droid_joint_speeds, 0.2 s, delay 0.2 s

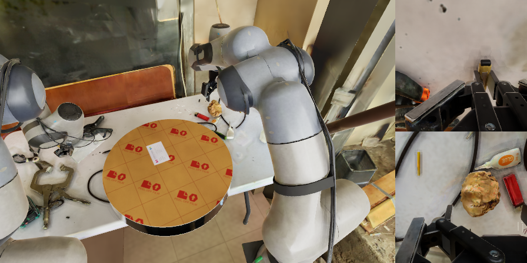R joints 18 42 -18 -85 14 125 -28, 713 -256 100, 0 0 -100, -40 91 0, 88. L joints -2 26 13 -129 74 167 -112, 564 405 18, 30 35 -89, -76 65 0, 14. Camera -187 -10 865, 67 -12 -73, -17 -99 0

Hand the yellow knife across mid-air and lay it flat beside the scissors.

[0.00, 0.01, 0.00, -0.01, 0.00, 0.03, -0.01, 0.00, 0.00, 0.02, 0.00, 0.02, 0.01, 0.00, -0.01, 0.95]
